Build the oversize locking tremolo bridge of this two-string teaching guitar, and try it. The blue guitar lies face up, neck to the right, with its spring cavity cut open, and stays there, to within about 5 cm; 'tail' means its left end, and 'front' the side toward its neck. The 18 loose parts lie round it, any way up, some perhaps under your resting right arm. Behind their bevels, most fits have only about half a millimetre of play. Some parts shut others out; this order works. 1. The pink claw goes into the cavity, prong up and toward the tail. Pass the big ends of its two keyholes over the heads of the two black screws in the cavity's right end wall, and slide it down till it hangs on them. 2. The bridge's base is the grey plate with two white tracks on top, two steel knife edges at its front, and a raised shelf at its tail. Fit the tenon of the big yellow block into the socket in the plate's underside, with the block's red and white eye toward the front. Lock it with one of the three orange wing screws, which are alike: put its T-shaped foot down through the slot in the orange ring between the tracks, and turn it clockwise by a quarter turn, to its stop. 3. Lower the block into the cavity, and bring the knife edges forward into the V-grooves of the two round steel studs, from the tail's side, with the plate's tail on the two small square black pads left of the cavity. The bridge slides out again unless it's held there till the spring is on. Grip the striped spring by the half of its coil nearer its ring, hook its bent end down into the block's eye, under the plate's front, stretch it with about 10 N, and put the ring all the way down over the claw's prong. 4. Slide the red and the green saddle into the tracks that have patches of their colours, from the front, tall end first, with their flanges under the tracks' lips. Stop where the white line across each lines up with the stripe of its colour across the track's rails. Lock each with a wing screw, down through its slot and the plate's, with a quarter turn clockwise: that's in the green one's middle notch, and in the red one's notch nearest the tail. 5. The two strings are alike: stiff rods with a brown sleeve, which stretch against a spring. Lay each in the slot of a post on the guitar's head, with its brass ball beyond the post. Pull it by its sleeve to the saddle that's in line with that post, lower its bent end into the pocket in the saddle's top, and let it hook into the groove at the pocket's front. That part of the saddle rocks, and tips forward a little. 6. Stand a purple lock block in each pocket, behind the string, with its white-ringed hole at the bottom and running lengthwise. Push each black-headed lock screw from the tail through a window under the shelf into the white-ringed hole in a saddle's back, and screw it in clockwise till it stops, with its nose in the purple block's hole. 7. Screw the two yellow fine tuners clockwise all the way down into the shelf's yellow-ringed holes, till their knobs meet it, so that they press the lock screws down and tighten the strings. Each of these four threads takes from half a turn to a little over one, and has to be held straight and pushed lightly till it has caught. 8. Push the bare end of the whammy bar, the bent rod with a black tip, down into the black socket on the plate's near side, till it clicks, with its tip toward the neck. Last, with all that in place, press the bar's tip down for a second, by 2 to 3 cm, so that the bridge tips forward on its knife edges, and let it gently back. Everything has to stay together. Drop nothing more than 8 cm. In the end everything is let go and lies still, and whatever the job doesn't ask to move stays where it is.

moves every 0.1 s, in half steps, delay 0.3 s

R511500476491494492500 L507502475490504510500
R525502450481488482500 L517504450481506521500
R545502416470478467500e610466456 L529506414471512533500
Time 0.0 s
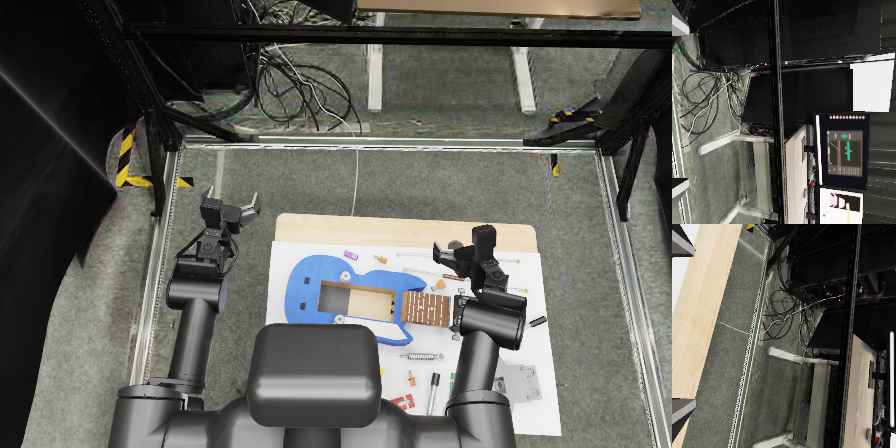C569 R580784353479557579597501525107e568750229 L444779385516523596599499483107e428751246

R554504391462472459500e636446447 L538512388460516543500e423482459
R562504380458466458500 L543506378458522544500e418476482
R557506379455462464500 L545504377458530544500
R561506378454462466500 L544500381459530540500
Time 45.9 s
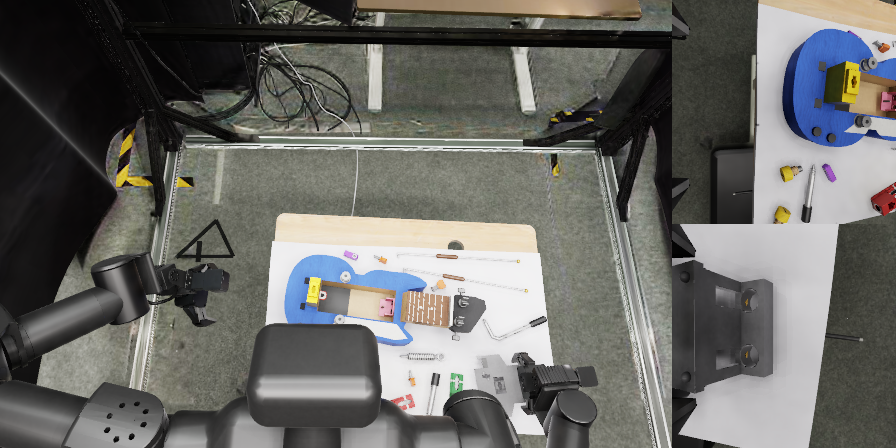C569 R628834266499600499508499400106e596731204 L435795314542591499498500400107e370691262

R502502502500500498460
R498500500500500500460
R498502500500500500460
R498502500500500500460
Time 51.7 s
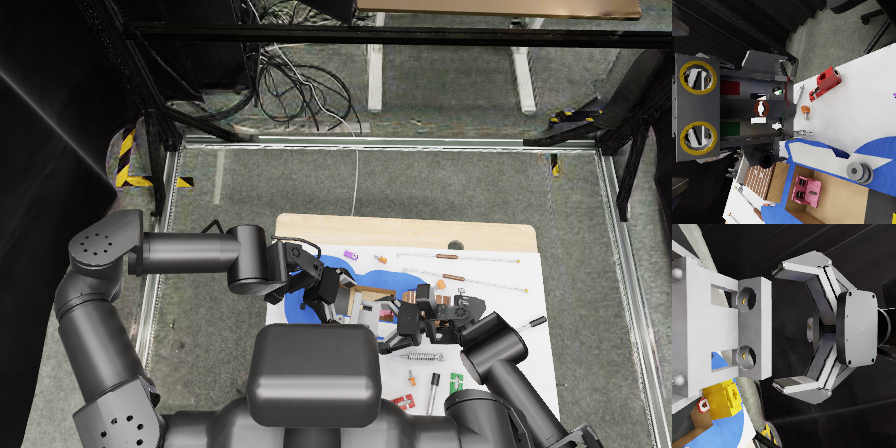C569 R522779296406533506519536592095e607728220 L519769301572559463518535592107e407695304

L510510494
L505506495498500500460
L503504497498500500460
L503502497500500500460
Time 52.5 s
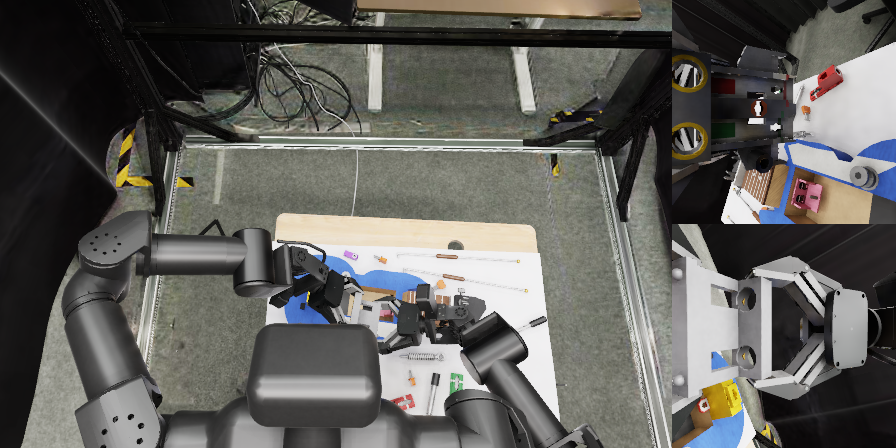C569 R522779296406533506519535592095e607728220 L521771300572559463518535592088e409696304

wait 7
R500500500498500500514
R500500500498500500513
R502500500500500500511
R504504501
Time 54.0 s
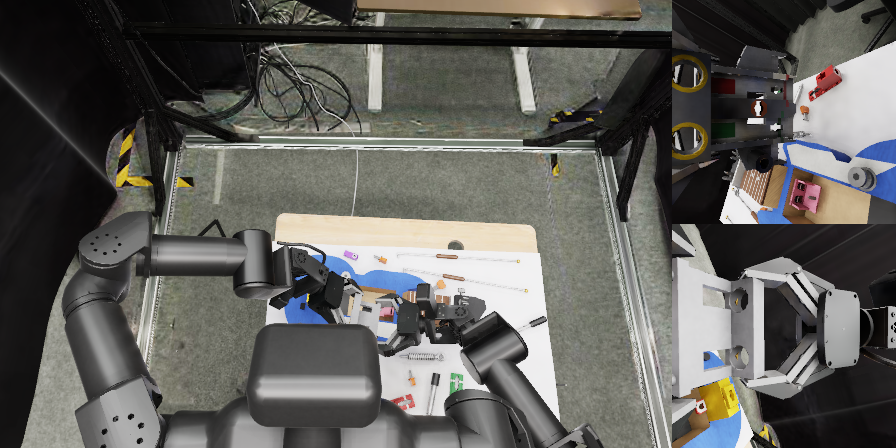C569 R522778296406533506518536592106e607728220 L521771299572559463518535592088e409696304

R502506498
R502506498
R502506498
R502506498
R502506498
R502506498
R502506498
R502504500
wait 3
R515494499
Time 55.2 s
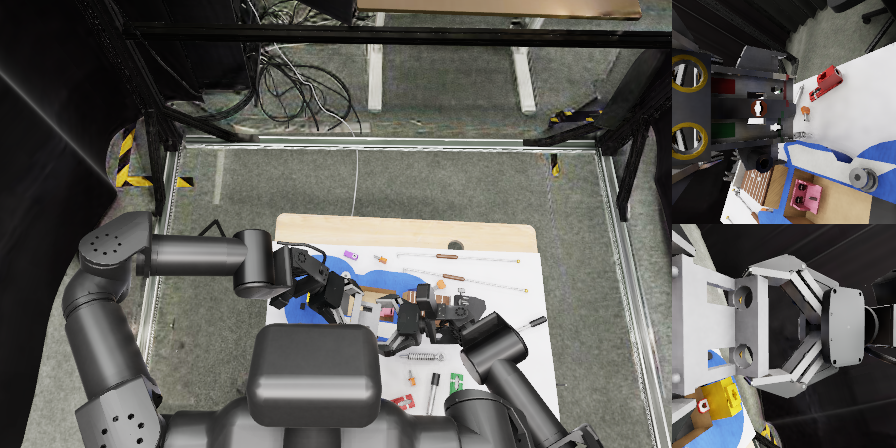C569 R522779296406533506519536591106e608727220 L521771299572559463518535592088e409696304

R529490498
R550484496
R564478495
R558484496
R544490495
R521494496 L503508495488482510490
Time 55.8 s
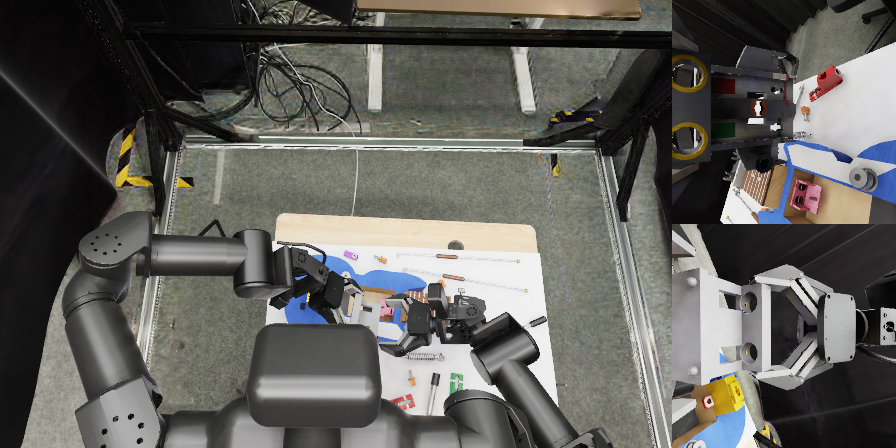C569 R531775296406532506518536592106e610724219 L521771299572559463518535592088e409697304

R509500498 L504516489475462521490
L501518484471458522490
L499518485471458520490
L494520490469458520490
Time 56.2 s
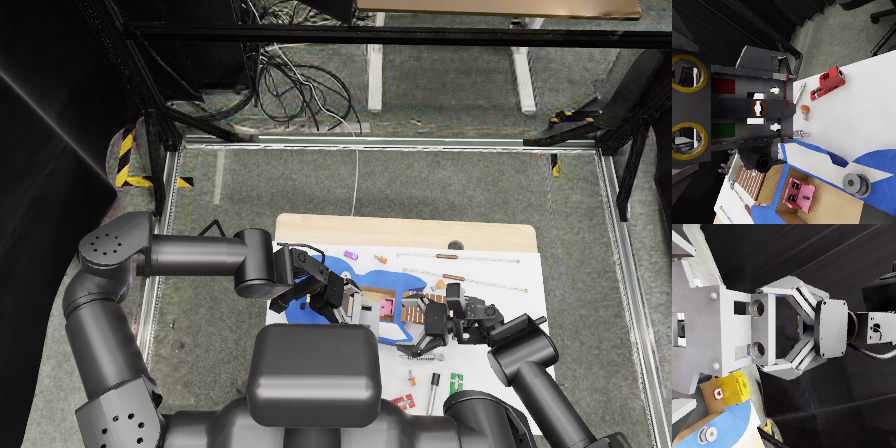C569 R536774295406533506519536591106e613720218 L521773299572562469501544590088e409698304

L489520494468458518490
L484522501468456518490
L481522504468454518490
L476520507468454516490
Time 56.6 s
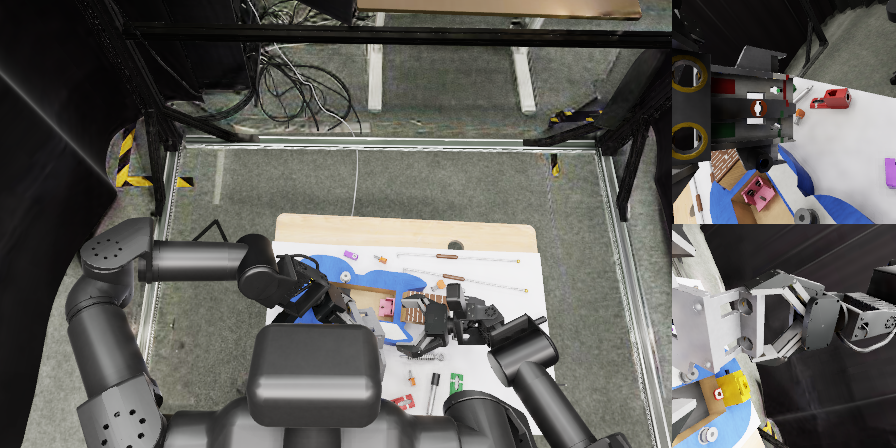C569 R536774295406533506519536591106e613720217 L521776297572565476471559575088e408701302

L474518507466454513490
L470520508465456513490
L467520509465456511490
L464520515465454511490e465524462
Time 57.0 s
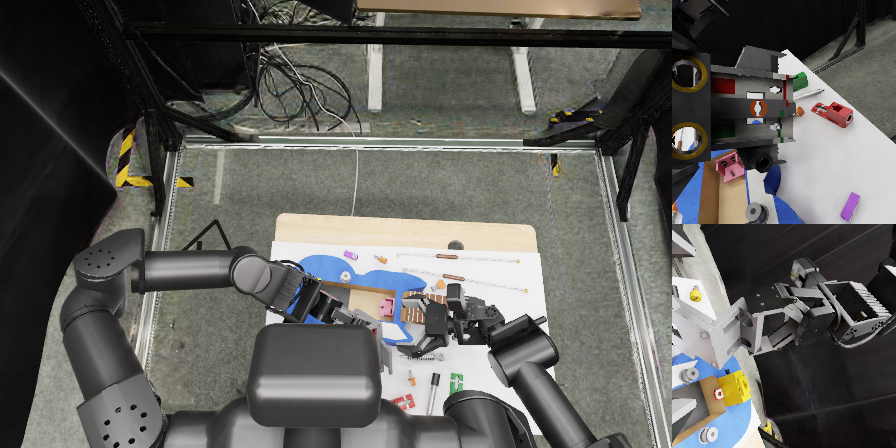C569 R536774295406533506519536591106e613720217 L516780299570570485440569540088e403706297

L462518514465456511490e468522460
L460518516463456510490
L457518519463456510490
L454518523463456510490
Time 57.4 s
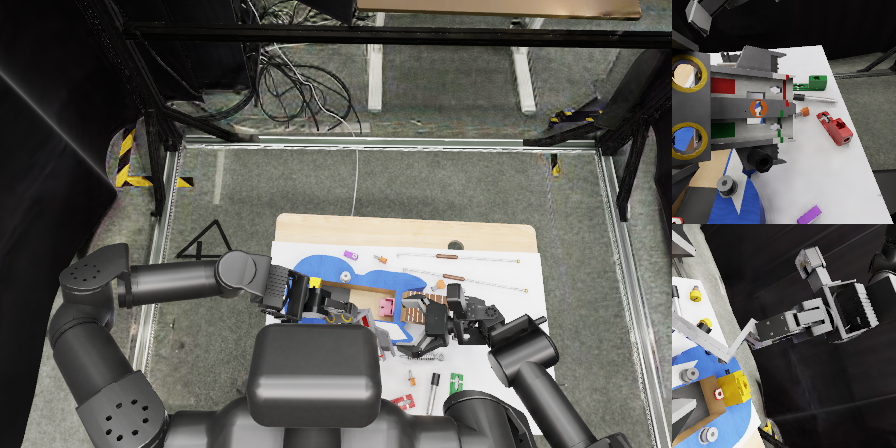C569 R536774295406533506519536591106e613720217 L510783303568572490427569499088e397709291

L452516522463456509490
L449516526465456509490
L447516526465456509490
L447514528463456509490
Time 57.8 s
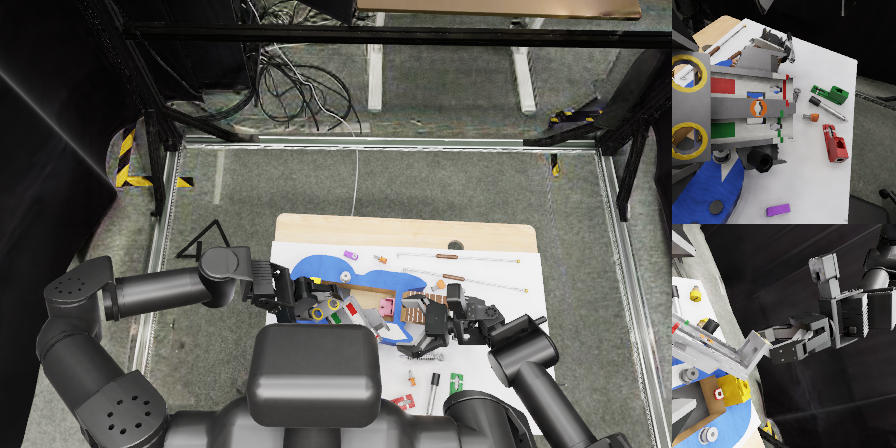C569 R536774295406533506519536591106e613720217 L501786308566574492431557456088e392710286

L447514529463458509490
L443514537463458509490
L441514538463456510490
L438514540465456511490
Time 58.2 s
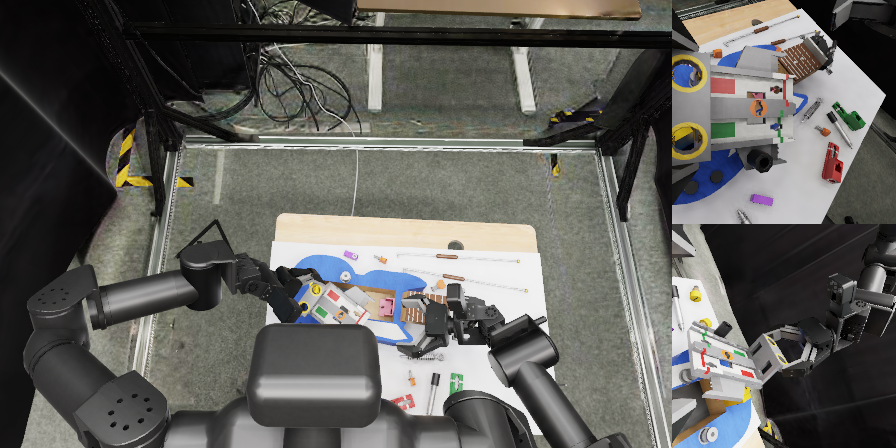C569 R536774295406533506519536591106e613720217 L491788315564576493448536423088e387709282

L439512538465456509490e491502486
L448512532472466508490e494504489
L462508523478476506490
L483518511489488502490
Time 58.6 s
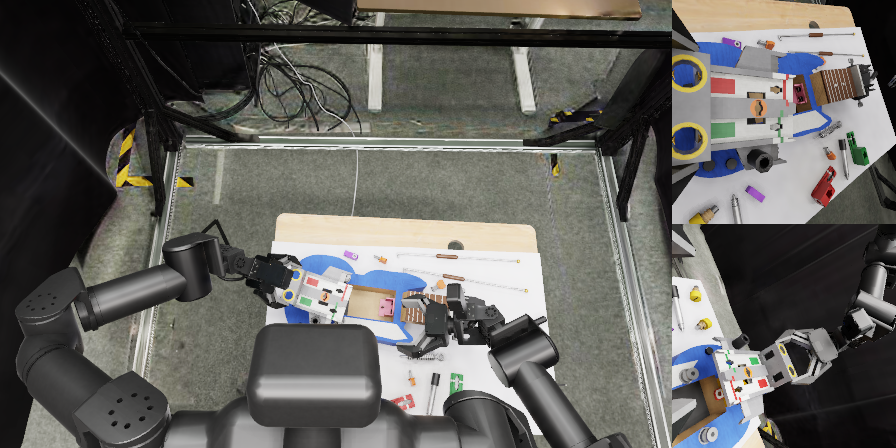C569 R536774295406533506519536591106e613720217 L478791323561579492476509403088e385709280

L495530503
L502522492
L502510492
L503500497
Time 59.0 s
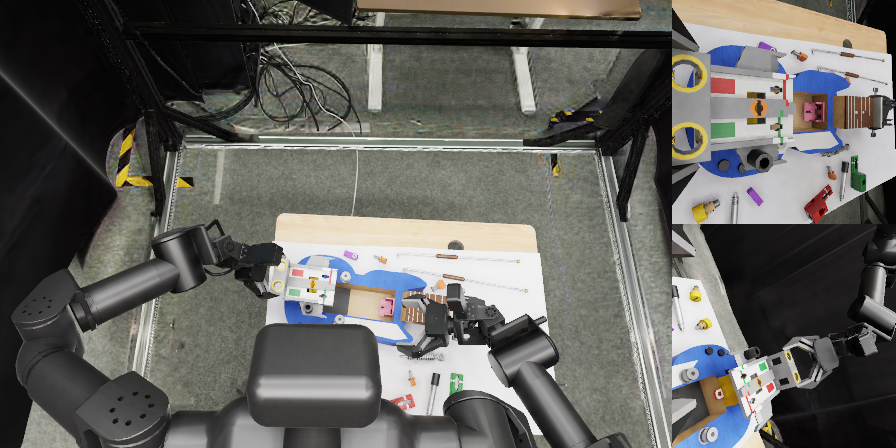C569 R536774295406533506519536591106e613720217 L473794327560579492487500401088e385709279

L503500497
L501500496
L501500496
L501500496
L501500496
L501500496
L501500496
L501502496
hold
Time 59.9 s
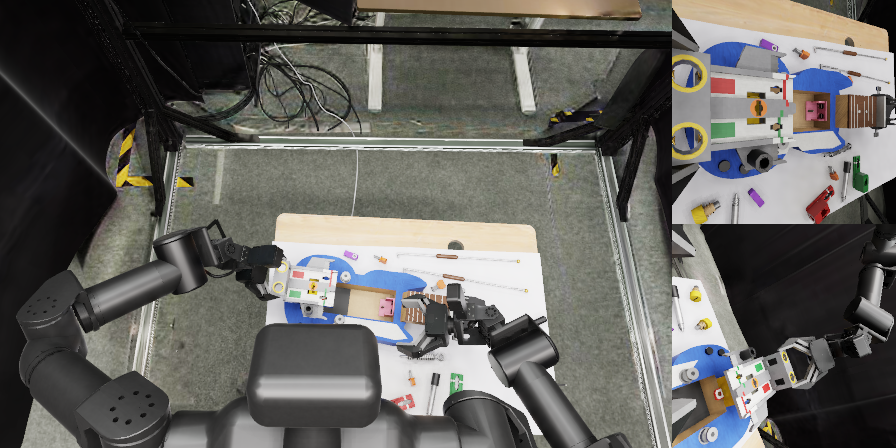C569 R536774295406533506519536591106e613720217 L474795327560579492487500401088e386710279

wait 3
L500504500
L500508500
L500506500
hold
L502506500
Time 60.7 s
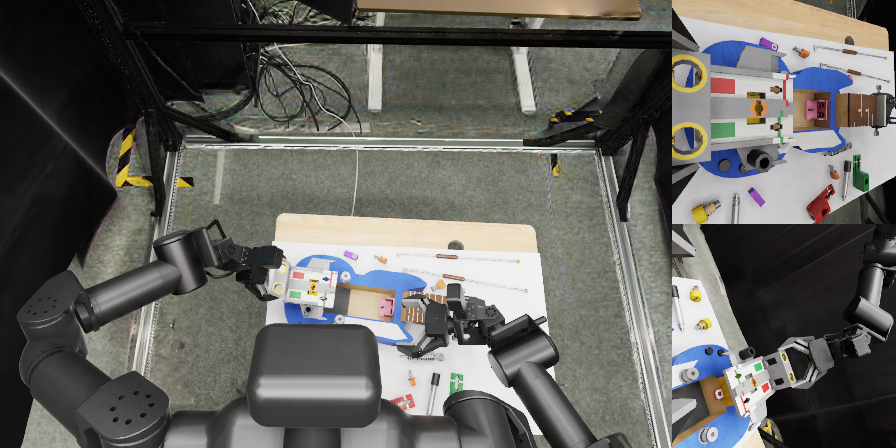C569 R536774295406533506519536591106e613720217 L474796326560579492486500401088e386711279

L502512500
L502512498
L502512498
L502514500
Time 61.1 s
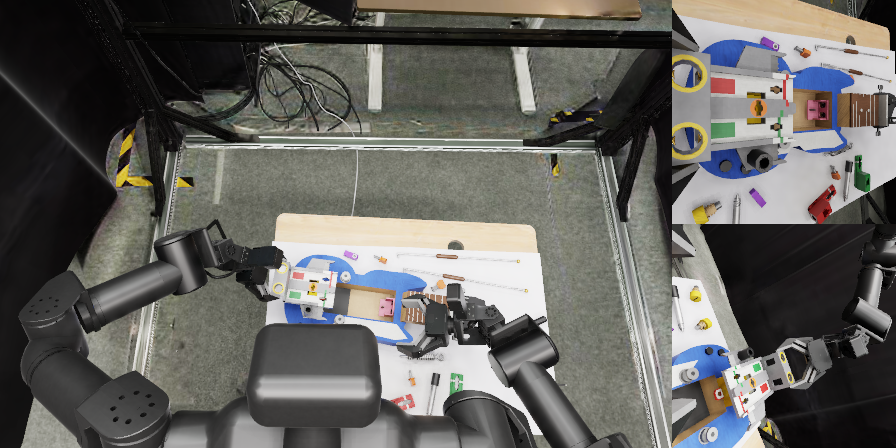C569 R536774295406533506519536591106e613720217 L473798326560579491486500401088e386711279

L500514500
L500508500
hold
hold
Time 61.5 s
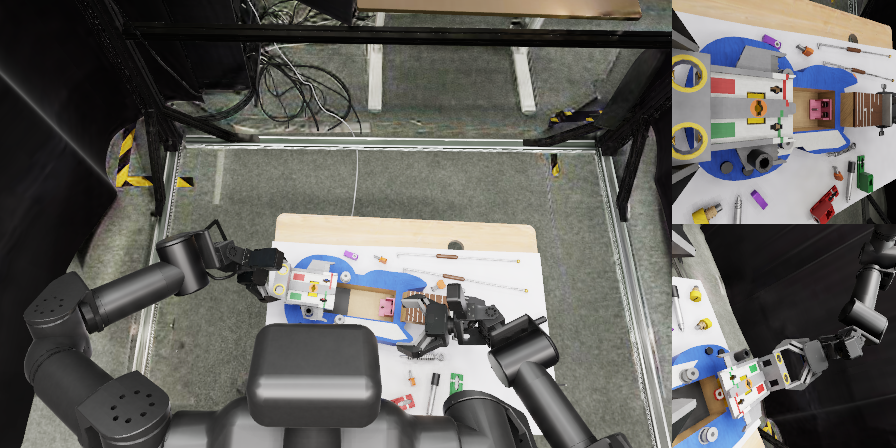C569 R536774295406533506519536591106e613720217 L474800326560579491486500401088e387712279

hold
L500500500
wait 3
R507518487499508494500
R516536475499518485500
R525562450497530475500
R534580436495540468500
R535588422494546470485
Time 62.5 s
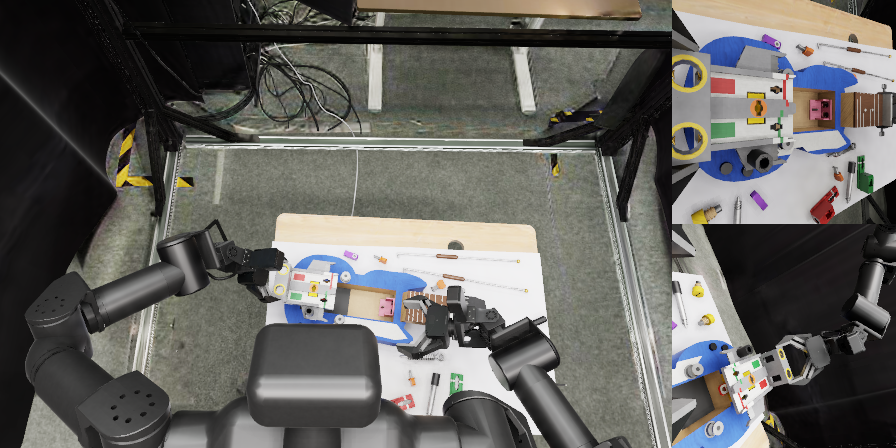C569 R538777294408538513527534590106e613717212 L474800326560579491486500401088e388713279

R535588422498546473485
R533586423501548478460
R534586426504552480464e406498404
R533588423509552486461e391512415
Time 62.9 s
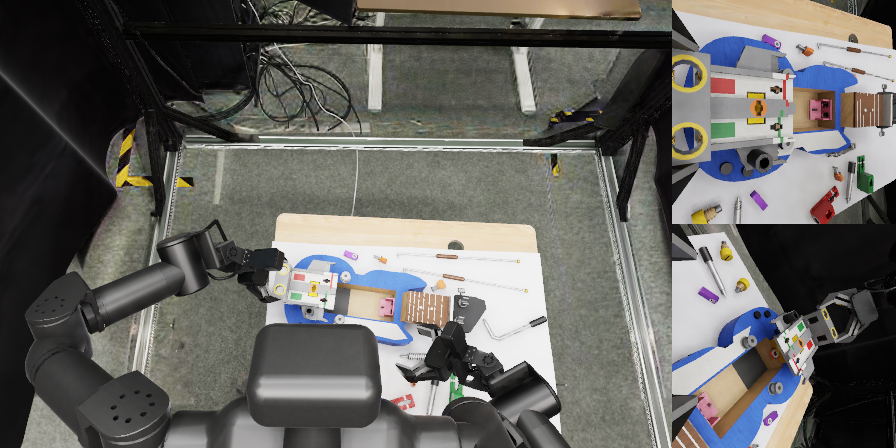C569 R545792284425556536557525578099e608712198 L474800326560579491486500401088e388713279

R534590426513552488478
R534592428516552491489
R533590431522552494500
R525574448517540496500
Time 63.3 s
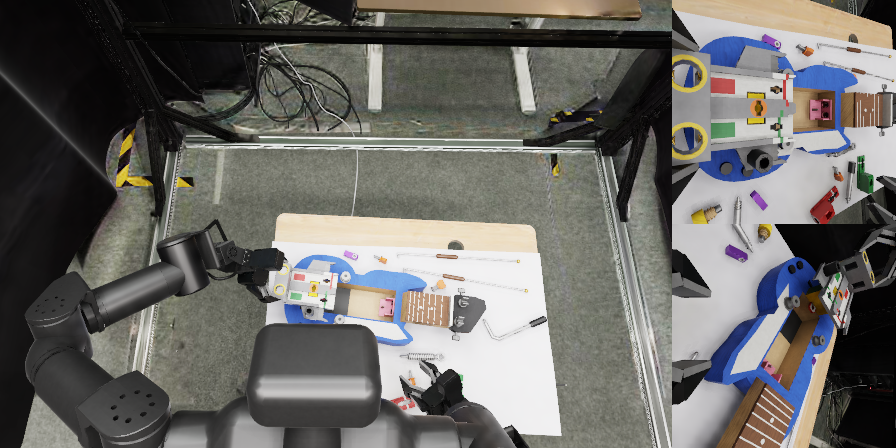C569 R554810270453561564584510553051e591713181 L474800326560579491486500401088e388713279

R518558465511530496500
R508528490507516497500e486534526
R498512502e507512514
R496500507
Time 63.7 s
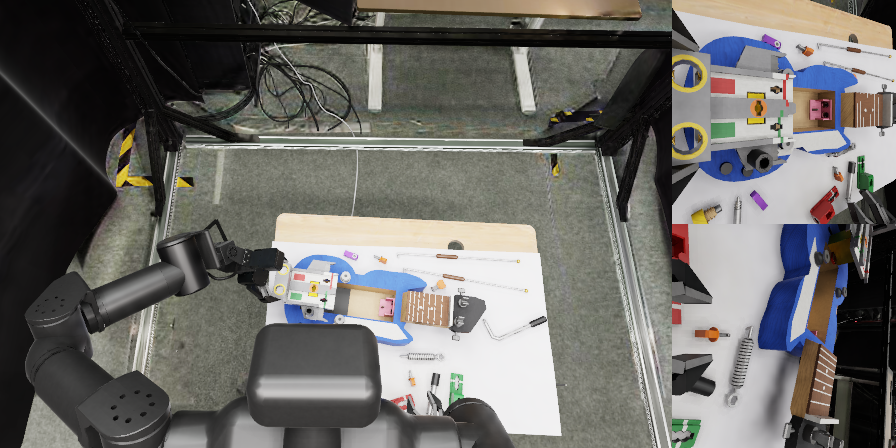C569 R562826257482551584598499522045e572723179 L474800326560579491486500401088e388713279

R497500503
hold
hold
R497510514502500500491
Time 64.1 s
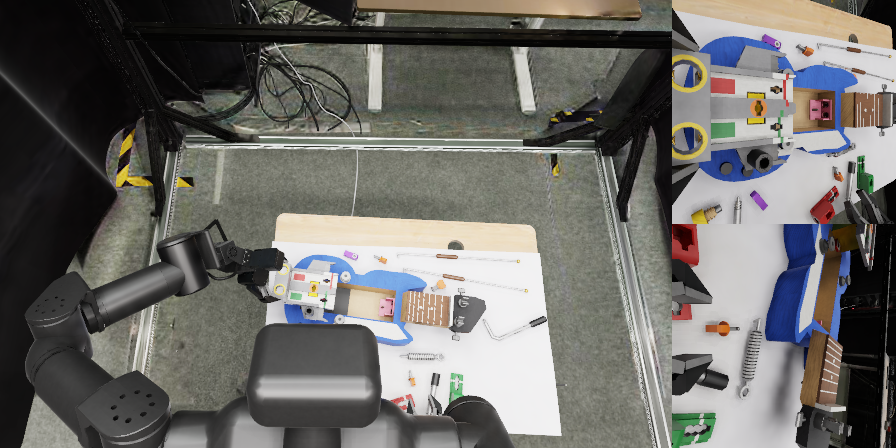C569 R561828256483551584598499520045e571727182 L474800326560579491486500401088e388713279

R495522522502500502491
R493528531502498502482
R493526531502498500486e513528534
R492520527502500500492e518522532
R491516521
R493510513
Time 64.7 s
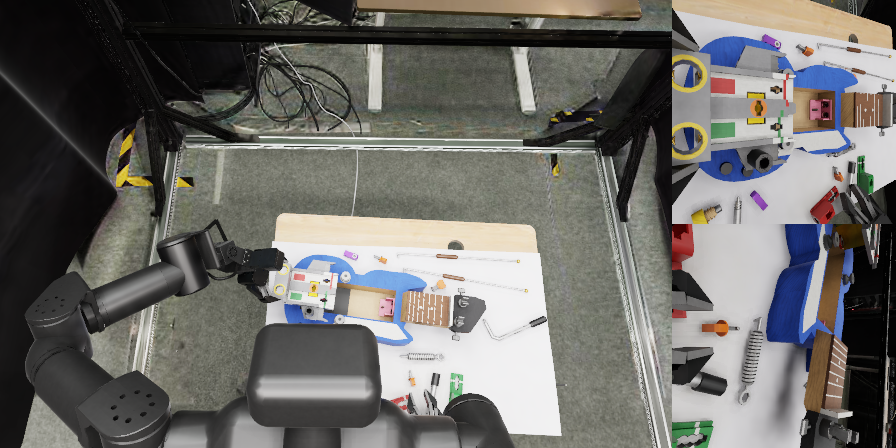C569 R561833261483550585598499520026e571731186 L474800326560579491486500401088e388713279

R497506512
R496508511
R495508513e511508515
R493508513e515506516
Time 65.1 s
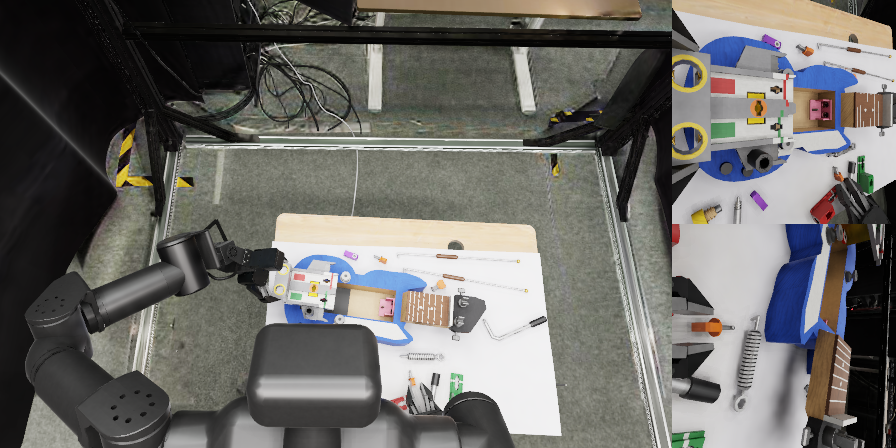C569 R560835264482550585598499521025e573734191 L474800326560579491486500401088e388713279

R493508513
R496506511
R499504506500500500475
R498502502500500500475
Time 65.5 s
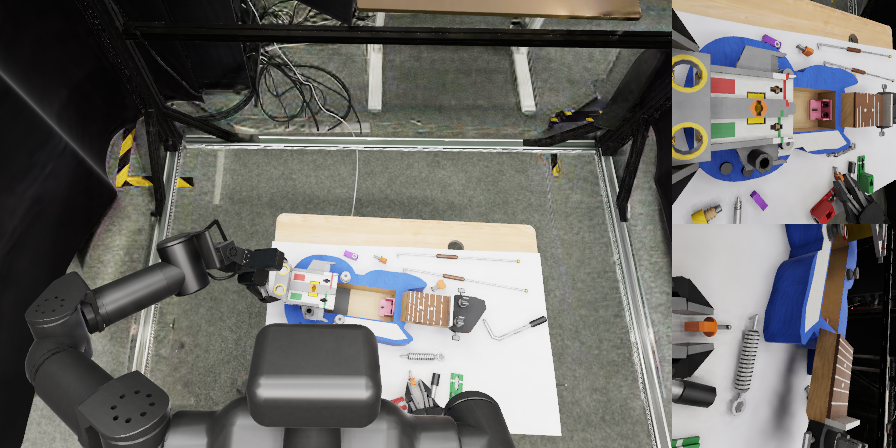C569 R560836266482550585598499521025e574735193 L474800326560579491486500401088e388713279

R496502501500500502486
R496500501500500502492
R498500500500500500492
R498500500500500500492
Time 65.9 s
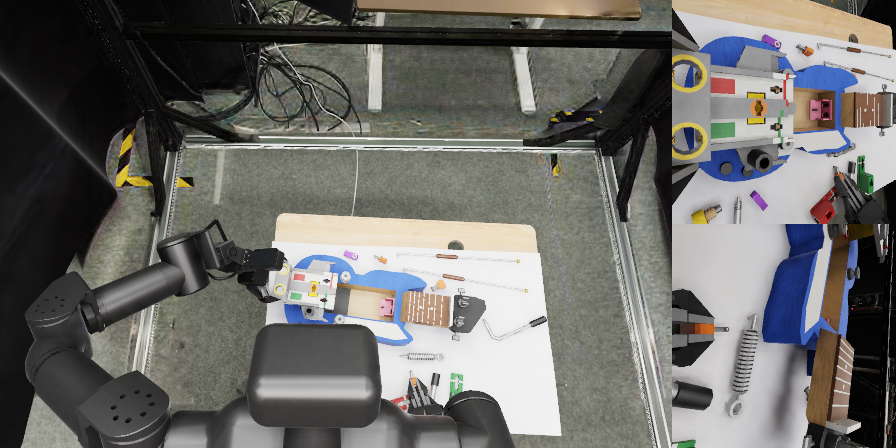C569 R560837267482550585598500521009e574736193 L474800326560579491486500401088e388713279

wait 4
R498482500
R498464500
R496432520502492521492
R491412541503486542492
R483402558502484547492
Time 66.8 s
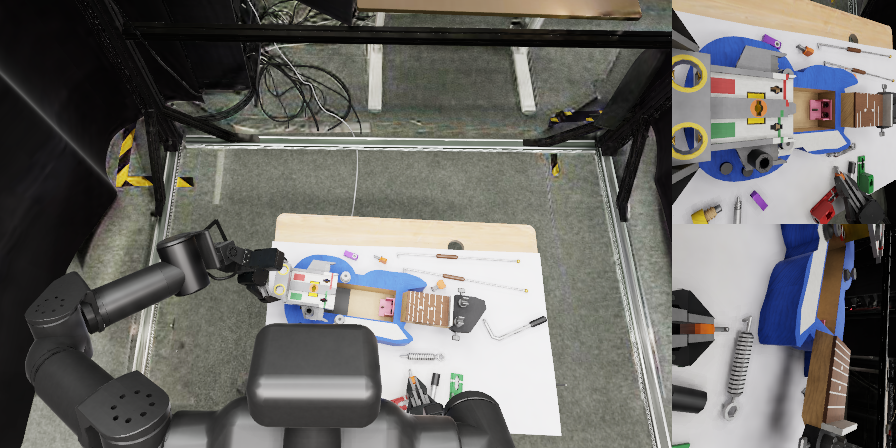C569 R559833268482550585598500520009e577733192 L474800326560579491486500401088e388713279

R474406562499484551492
R463408568492484545492
R456416570486484538492
R446418572479484532492
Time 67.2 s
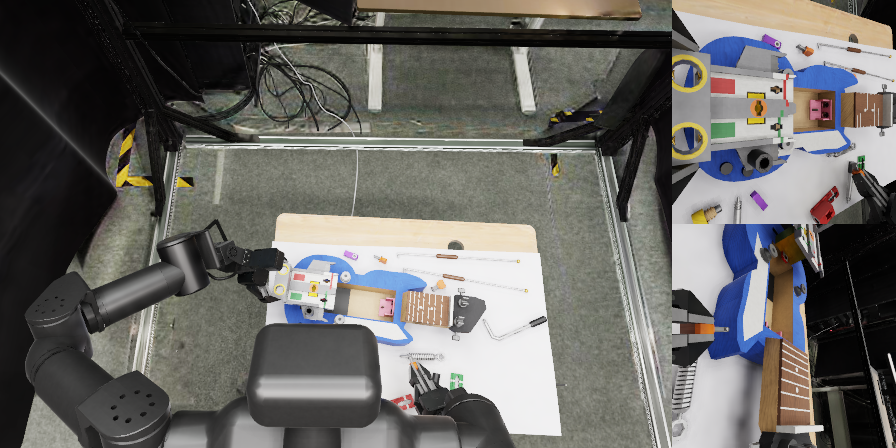C569 R557817277462541583592529528009e588726190 L474800326560579491486500401088e388713279

R439424573472486525492
R429432575467488511492e552488554
R423442573461488502492e535508567
R422450569458490495492
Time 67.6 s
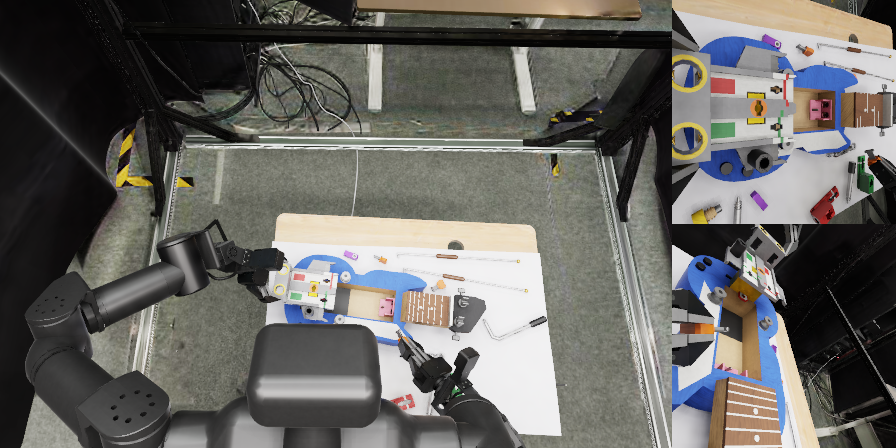C569 R546800293442541571576560527009e602720198 L474800326560579491486500401088e388713279

R426458568460490487492
R430466561465492484492
R434472558469494483492
R438480550469494483492
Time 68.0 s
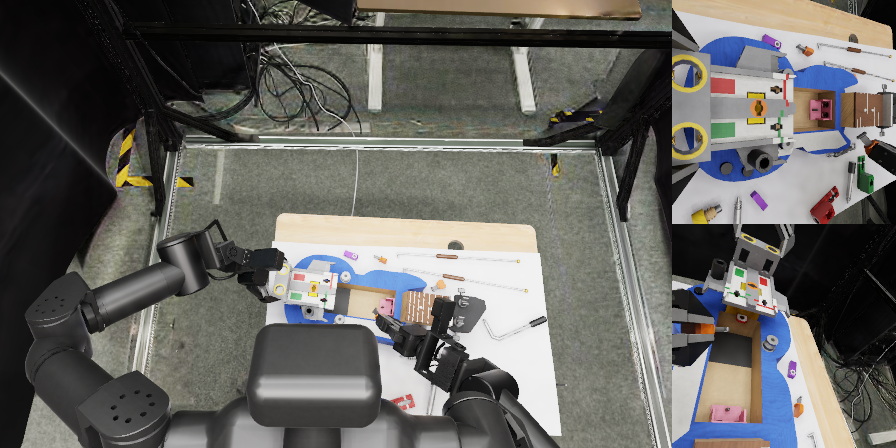C569 R531794304442565548577563508009e607725213 L474800326560579491486500401088e388713279

R440486549469494483492
R439490546467494481492
R436494541466494476492
R425498543457492470492
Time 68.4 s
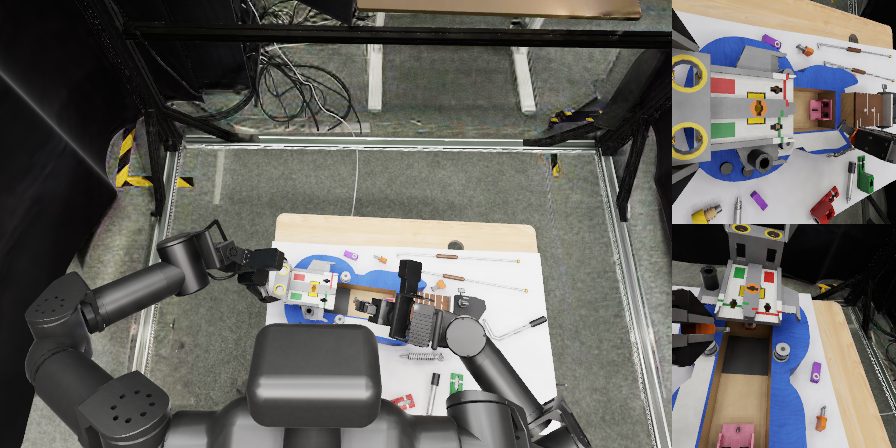C569 R519792312451583526585552495009e597737235 L474800326560579491486500401088e388713279

R415502545448490464492
R421500544454490466492
R437502538464492468492e442408674
R461508537469490465492
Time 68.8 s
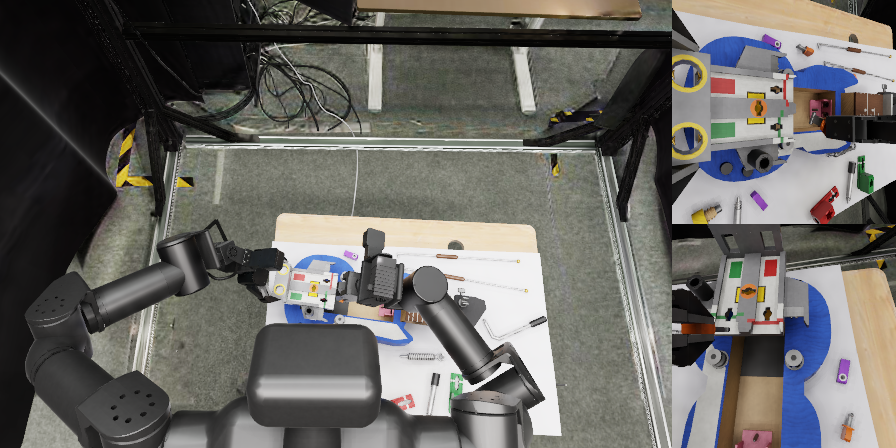C569 R506794317471595491595527485009e580739263 L474800326560579491486500401088e388713279

R458508534470490467492
R476514528486494481492
R496520518500498492492
R507516504e497484512
